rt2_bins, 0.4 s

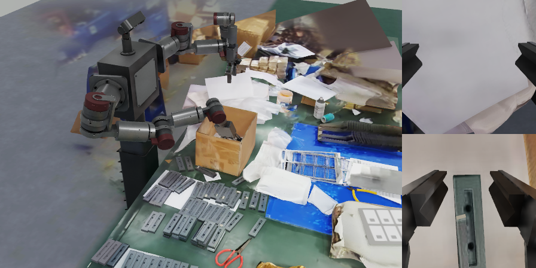R 453 99 59, 22 39 -89, 97 -13 18, 41. L 323 464 244, 4 0 -100, -1 -100 0, 82. Camera 865 -1536 1285, -28 78 -56, 94 34 0

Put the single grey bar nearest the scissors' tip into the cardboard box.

0 127 115 202 149 121 130 127 128 128 128 128 128 128 2
